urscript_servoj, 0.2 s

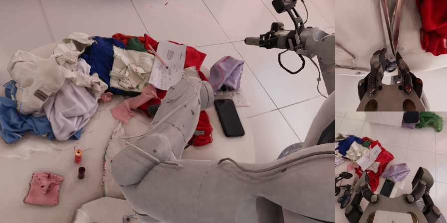R joints -90 -80 93 -126 -77 -4 64, 453 -242 298, 79 13 -60, 16 -99 -1, 121. L joints 49 -77 -19 -69 31 44 -71, 286 73 21, -17 1 -99, -11 -99 0, 22. Camera 62 462 822, 36 -46 -81, -44 -85 28
servoj([-1.5670, -1.3996, 1.6249, -2.1949, -1.3352, -0.0737, 1.1169]) # right
rq_move(0) # right
servoj([0.8583, -1.3356, -0.3251, -1.2028, 0.5483, 0.7608, -1.2347]) # left
rq_move(208) # left

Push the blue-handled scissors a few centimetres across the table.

servoj([0.8634, -1.3441, -0.3318, -1.1830, 0.5436, 0.7529, -1.2225]) # left
rq_move(241) # left
